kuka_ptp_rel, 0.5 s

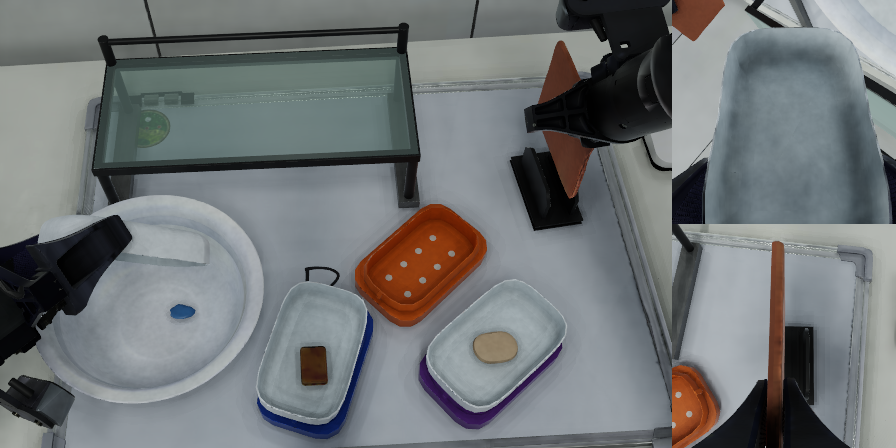R joints 15 99 -76 -5 41 8, 436 -225 179, 51 6 -86, 12 -99 0, 5. L joints 10 81 -22 62 -58 105, 319 191 201, 74 -64 -22, 36 65 -67, 77. Camera 2 7 729, 52 -2 -85, -5 -100 -1

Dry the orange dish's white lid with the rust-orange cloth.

R: PTP_REL {A1 19.31, A2 -12.40, A3 7.27, A4 -9.31, A5 4.84, A6 19.69}
R: GRIP(0.0)
L: PTP_REL {A1 -17.74, A2 0.81, A3 -5.06, A4 -13.96, A5 15.01, A6 -28.82}
L: GRIP(66.1)
